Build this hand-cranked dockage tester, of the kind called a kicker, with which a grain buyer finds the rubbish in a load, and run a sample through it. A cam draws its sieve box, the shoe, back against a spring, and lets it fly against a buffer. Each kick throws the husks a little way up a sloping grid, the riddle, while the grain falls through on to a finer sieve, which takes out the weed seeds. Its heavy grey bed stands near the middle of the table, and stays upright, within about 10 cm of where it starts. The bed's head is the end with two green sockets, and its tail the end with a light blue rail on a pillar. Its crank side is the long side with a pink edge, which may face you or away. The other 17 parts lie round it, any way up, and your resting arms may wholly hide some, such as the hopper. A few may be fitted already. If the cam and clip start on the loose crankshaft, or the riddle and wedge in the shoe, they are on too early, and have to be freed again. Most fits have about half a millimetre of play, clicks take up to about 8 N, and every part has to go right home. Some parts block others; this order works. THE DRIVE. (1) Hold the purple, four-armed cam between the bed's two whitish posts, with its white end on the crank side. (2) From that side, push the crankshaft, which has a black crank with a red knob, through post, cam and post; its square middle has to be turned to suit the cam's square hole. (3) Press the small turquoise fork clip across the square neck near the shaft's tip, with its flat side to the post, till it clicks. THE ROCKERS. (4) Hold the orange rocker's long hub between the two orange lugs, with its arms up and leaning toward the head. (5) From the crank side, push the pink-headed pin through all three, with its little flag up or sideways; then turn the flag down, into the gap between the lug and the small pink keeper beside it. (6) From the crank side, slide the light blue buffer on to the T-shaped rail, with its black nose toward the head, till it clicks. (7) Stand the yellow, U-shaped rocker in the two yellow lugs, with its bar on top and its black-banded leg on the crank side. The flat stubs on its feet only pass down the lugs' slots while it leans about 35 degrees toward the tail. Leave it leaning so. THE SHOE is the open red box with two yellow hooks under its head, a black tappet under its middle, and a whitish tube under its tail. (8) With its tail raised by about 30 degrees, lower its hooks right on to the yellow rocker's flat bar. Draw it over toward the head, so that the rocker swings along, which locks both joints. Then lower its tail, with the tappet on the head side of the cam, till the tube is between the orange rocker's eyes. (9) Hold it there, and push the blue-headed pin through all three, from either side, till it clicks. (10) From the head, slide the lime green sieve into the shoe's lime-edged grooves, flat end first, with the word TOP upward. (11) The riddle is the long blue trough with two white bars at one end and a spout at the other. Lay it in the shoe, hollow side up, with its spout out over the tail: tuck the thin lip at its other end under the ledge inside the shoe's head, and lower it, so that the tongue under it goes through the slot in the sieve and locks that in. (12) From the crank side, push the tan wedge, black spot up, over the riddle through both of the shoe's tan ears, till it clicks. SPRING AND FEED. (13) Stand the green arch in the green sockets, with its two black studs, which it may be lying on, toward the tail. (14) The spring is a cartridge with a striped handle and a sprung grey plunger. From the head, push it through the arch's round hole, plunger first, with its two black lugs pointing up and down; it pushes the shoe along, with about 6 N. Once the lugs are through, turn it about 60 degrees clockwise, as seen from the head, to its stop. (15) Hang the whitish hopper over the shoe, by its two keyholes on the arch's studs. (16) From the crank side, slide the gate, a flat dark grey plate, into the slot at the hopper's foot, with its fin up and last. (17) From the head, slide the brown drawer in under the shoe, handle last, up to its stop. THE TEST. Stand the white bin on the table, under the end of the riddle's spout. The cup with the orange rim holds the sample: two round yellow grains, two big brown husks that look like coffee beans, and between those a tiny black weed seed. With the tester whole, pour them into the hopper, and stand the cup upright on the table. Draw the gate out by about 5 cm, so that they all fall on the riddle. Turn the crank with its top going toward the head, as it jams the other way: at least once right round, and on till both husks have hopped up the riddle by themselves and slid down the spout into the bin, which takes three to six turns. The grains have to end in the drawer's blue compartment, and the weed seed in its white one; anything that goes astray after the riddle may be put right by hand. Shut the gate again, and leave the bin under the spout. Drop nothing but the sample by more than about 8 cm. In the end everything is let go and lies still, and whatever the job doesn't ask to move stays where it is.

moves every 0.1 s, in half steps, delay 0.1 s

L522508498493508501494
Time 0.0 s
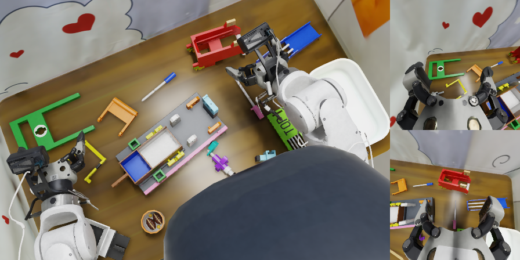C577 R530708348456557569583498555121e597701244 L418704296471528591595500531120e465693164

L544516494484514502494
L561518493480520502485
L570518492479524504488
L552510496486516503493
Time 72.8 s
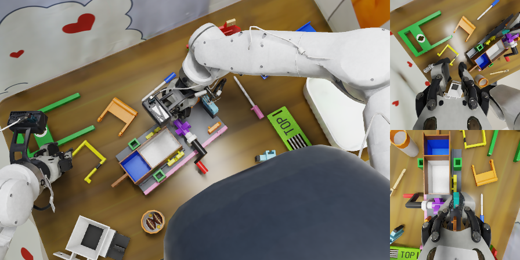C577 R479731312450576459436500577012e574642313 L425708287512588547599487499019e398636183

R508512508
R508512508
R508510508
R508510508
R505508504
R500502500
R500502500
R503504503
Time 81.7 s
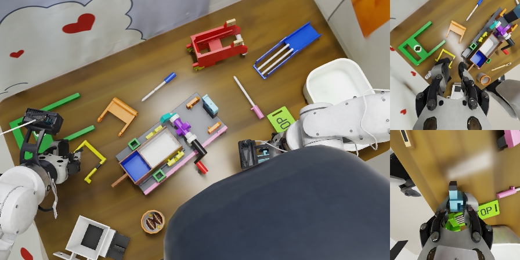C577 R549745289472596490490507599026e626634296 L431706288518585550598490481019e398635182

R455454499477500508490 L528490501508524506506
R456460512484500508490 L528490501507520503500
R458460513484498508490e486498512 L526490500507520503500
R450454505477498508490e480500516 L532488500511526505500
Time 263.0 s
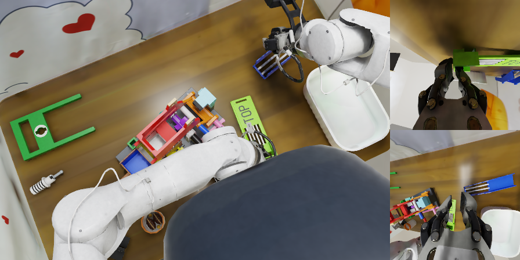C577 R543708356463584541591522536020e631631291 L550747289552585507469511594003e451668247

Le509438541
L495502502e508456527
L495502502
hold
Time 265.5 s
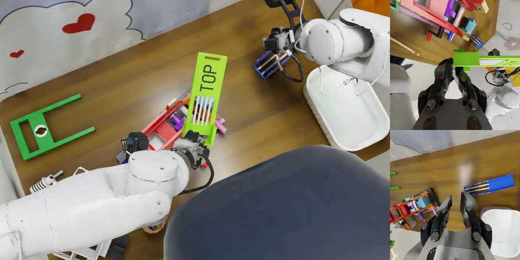C577 R543708356463584541591522536020e631631291 L502696290531585543519450585003e411624233

L448500489520520510498
L462504488508512506498
L460504486508512508498
L448500489519520512498
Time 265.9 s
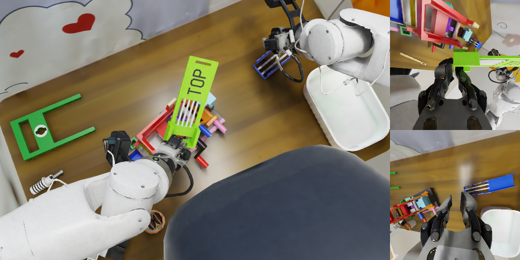C577 R543708356463584541591522536020e631631291 L493696290529581551531442576003e405622224

L460504486510510506498
L464506483508512506498
L451502488518520510498
L460506488508510506498
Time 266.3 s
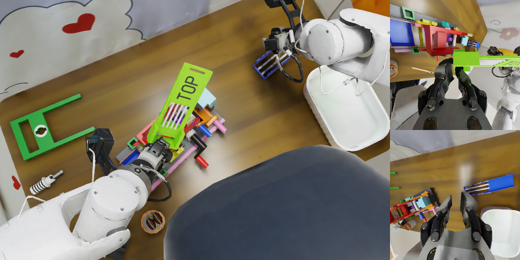C577 R543708356463584541591522536020e631631291 L482696290528576559544435562003e401622213

L462510486508512506498
L453508489518520510498
L460512488508510506498
L462514488508512506498
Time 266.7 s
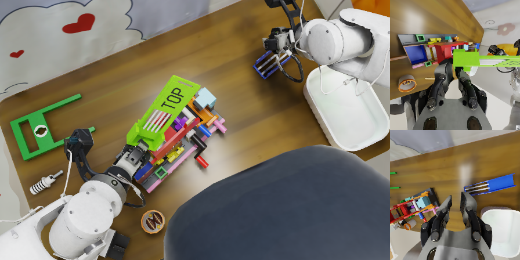C577 R543708356463584541591522536020e631631291 L471697290528570566555432549003e398622199

L449512492518520510498
L456516490508510506498
L458516491509510504498
L450512494518518508498
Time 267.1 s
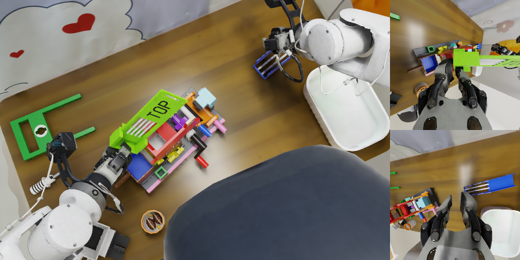C577 R543708356463584541591522536020e631631291 L462699289529565570563432537003e397623190

L456516492507510505498
L458516491508512506498
L448512496520518510498
L443520491514512508498
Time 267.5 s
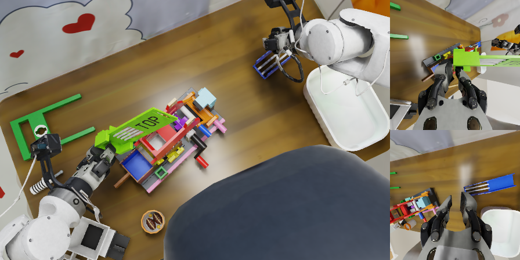C577 R543708356463584541591522536020e631631291 L452700289533555576573433517003e398624181

L458516491508510506498
L475514487494508500498
L482514482478502495498
L481508477469500496498
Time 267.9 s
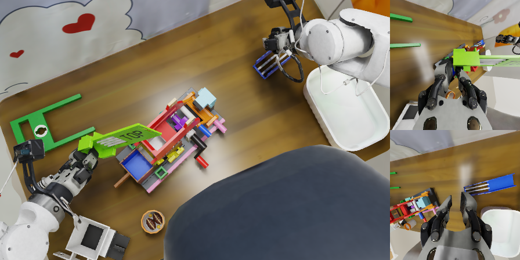C577 R543708356463584541591522536020e631631291 L443704287535555575576436511003e398625177

L478504476466502494498
L477502477466502494498
L475502477465500496498
L478510469464500494498
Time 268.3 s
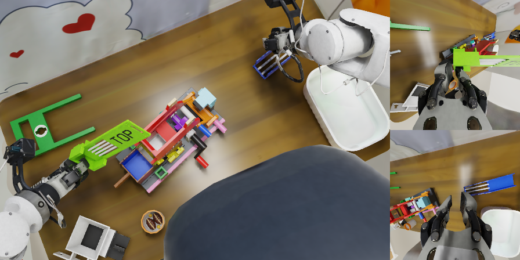C577 R543708356463584541591522536020e631631291 L438707281536570562575439525003e399623175

L480516464466502494498
L482526454467502495498
L487532449470502494498
L491530453475500492498
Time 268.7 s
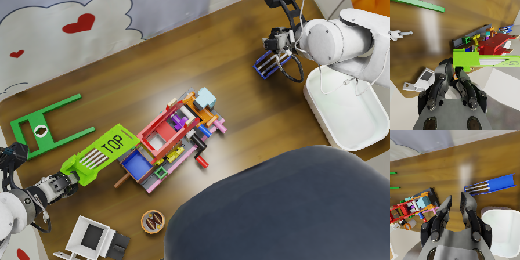C577 R543708356463584541591522536020e631631291 L432712273536583543575447539003e399622177

L494532452477500493498
L495536444474502494498
L492540442474502494498
L494538446473500493498
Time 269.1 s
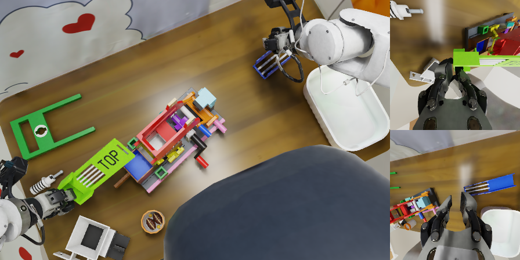C577 R543708356463584541591522536020e631631291 L427721262537589528574454549003e398622178

L497534451472500495498
L502526460474502494498
L505510478485502494498
L512506486479500493498
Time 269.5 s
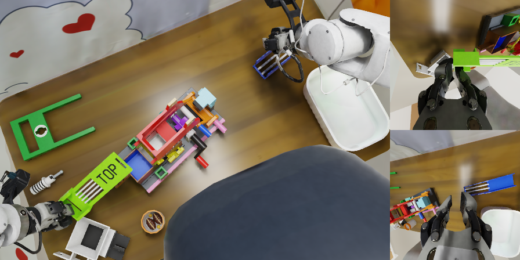C577 R543708356463584541591522536020e631631291 L425728253538592513574461556003e398622183

L520510482466500492498
L525508491464502494498
L525502497466500494498
L521496502476500494498
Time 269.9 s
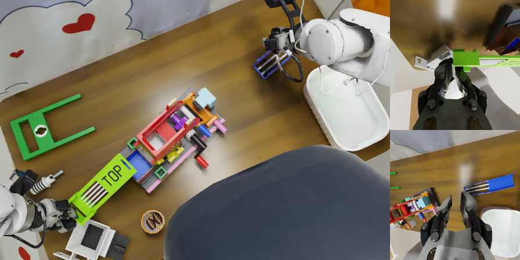C577 R543708356463584541591522536020e631631291 L427731250540592494573473563003e397622194

L517494505481500494498
L521492502476500494498
L522492505476500494498
L520492504479500493498
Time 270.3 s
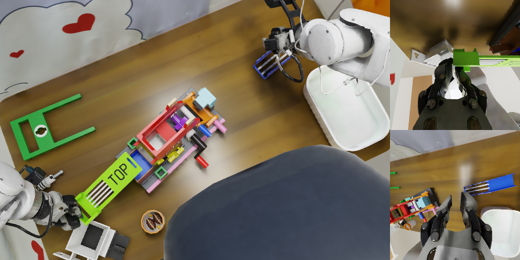C577 R543708356463584541591522536020e631631291 L429732250540590481572481566003e398622205

L518492503481500494498
L514490504487500495498
L509488504495500496498
L507488503
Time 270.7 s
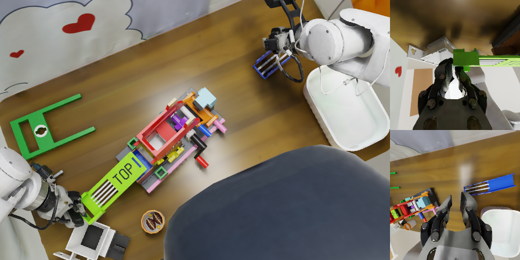C577 R543708356463584541591522536020e631631291 L431733250541586471573488568003e400624213

L509486504
L510486502
L510486502
L506492500
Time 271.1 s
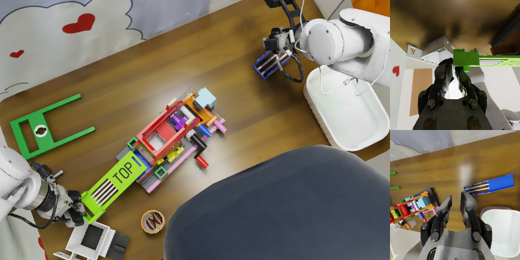C577 R543708356463584541591522536020e631631291 L432732251542586471572488568003e401623213

L504494500
hold
hold
hold
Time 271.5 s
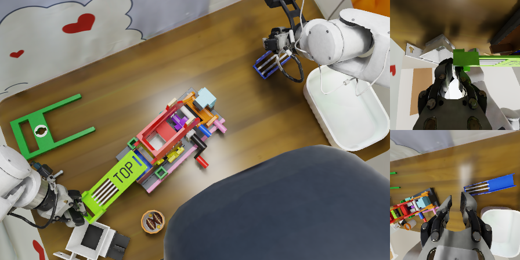C577 R543708356463584541591522536020e631631291 L432731251543586470572488568003e401623213

hold
hold
hold
hold
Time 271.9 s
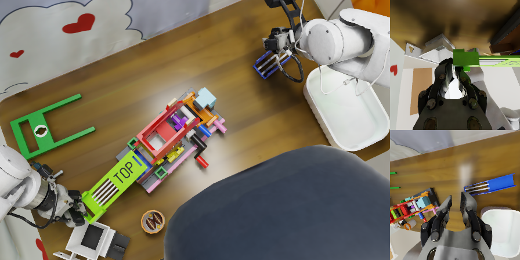C577 R543708356463584541591522536020e631631291 L432731251543585470572488568003e401623213

hold
hold
hold
hold
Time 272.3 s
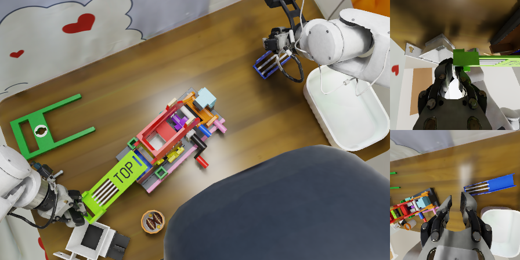C577 R543708356463584541591522536020e631631291 L433731251543585470572487568003e401623213

hold
hold
hold
hold
